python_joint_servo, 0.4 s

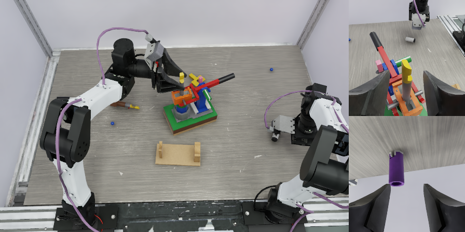R joints -22 87 56 -52 14 -100, 230 -478 78, 0 -26 -97, 98 -20 6, 47. L joints -22 109 78 30 78 1, 365 -17 257, -16 -99 0, -99 16 0, 47. Camera -182 16 959, 51 -1 -86, -3 -100 -1
right.servo_j([-0.381, 1.518, 0.971, -0.915, 0.246, -1.751])
right.gripper.move(0.047)
left.servo_j([-0.381, 1.900, 1.360, 0.529, 1.357, 0.018])
left.gripper.move(0.047)

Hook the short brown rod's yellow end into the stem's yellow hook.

right.servo_j([-0.396, 1.529, 0.959, -0.947, 0.262, -1.767])
left.gripper.move(0.046)
